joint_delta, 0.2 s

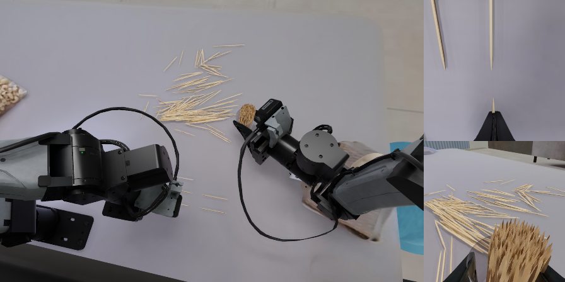R joints 54 131 45 78 -1 0, 294 16 39, 56 82 -14, 82 -57 0, 38. L joints -65 85 43 -48 0 25, 93 202 13, 0 0 -100, -100 -1 0, 1. Camera 47 -9 550, 34 16 -93, 19 -98 -10

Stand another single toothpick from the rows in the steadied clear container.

R499493497483500499493 L500442497510501500499
